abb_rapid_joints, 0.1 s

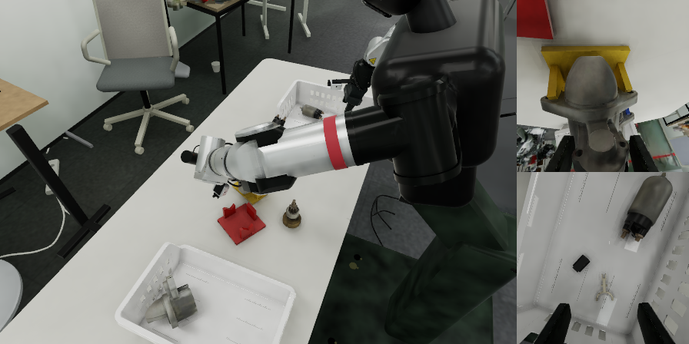R joints 6 -89 27 -99 97 -23 77, 215 -468 121, 23 10 -97, 37 -93 -1, 66. L joints -80 35 -93 -44 151 46 27, 418 47 127, -4 -66 -75, 96 -24 16, 52. Camera 41 691 913, 31 -61 -73, -89 -45 0
T_ROB_R: MoveAbsJ [6.2,-88.8,27.0,-99.1,97.1,-23.1,77.0], vmax, fine, tool0;
T_ROB_R: g_MoveTo 65.7;
T_ROB_L: MoveAbsJ [-79.6,35.2,-92.9,-44.1,150.7,46.1,27.5], vmax, fine, tool0;
T_ROB_L: g_MoveTo 51.7;

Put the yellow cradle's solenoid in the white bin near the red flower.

T_ROB_R: MoveAbsJ [5.1,-87.7,26.9,-99.4,97.1,-24.2,77.1], vmax, fine, tool0;
T_ROB_R: g_MoveTo 66.3;
T_ROB_L: g_MoveTo 10.4;
